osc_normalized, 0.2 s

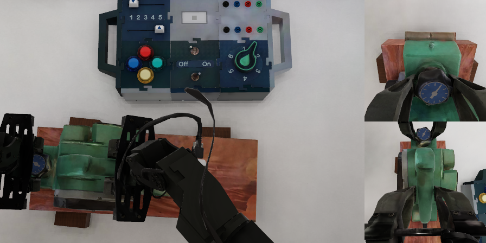R 343 99 208, 7 50 -87, 100 -10 2, 30. L 353 244 148, 1 -1 -100, 100 -8 1, 39. Camera 295 -14 907, 17 -1 -98, -1 -100 0

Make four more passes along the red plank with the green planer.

[0.007, 0.137, 0.009, 0.004, 0.003, 0.003, 1.00, 0.009, 0.133, 0.002, 0.007, 0.004, 0.003, 1.00]
